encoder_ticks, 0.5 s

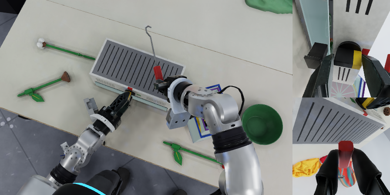R joints -104 -41 71 28 -61 -58 6, 349 33 163, 24 58 -78, -61 71 34, 17. L joints 5 13 -6 -23 -102 0 14, 297 111 64, 97 -20 -16, 18 7 98, 35. Camera 135 -28 827, 24 11 -96, 44 -90 0
867,1582,2852,2365,1352,1386,2115,17,2099,2194,1980,1781,886,2043,2209,35

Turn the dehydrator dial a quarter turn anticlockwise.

863,1585,2853,2363,1351,1393,2119,10,2105,2193,1980,1775,874,2040,2218,29
